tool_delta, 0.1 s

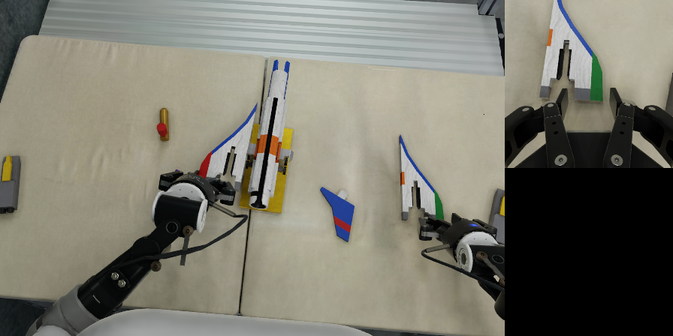R 381 923 285, 2 81 59, 100 0 -4, 53. L -89 853 345, 11 80 58, -97 -3 23, 39. Camera 962, 0 92 40, 100 0 0

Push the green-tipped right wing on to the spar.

R500499506500500500501 L500500500500500500461
